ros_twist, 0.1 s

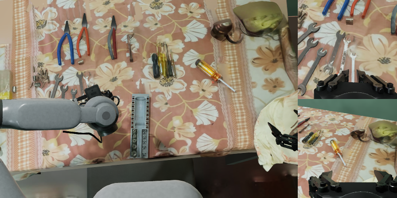R 294 -443 182, 72 31 -61, 39 -92 -1, 89. L 438 125 14, 46 18 -87, 37 -93 1, 18. Camera 112 -40 1167, 25 -1 -97, -5 -100 0

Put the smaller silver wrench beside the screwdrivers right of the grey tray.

right_twist: {linear: {x: 0.000, y: 0.000, z: 0.000}, angular: {x: 0.00, y: 0.00, z: 0.00}}
right_gripper: {position: 0.089}
left_twist: {linear: {x: 0.004, y: -0.006, z: -0.016}, angular: {x: 0.00, y: 0.00, z: 0.00}}
left_gripper: {position: 0.015}
